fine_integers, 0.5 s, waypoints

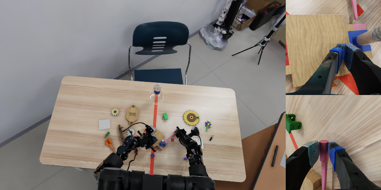R 345 -141 23, 65 34 -68, -45 -54 -71, 11. L 273 -14 47, 31 -69 -65, -71 -62 33, 0. Camera -28 50 1249, 44 3 -90, 9 -100 1
34502,-14085,2319,-22170,9592,-6612,1106,27341,-1423,4732,22649,-8308,7679,0

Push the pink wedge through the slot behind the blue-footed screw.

34418,-14075,2238,-22150,9639,-6585,0,27574,-2466,4300,22458,-8344,7759,0
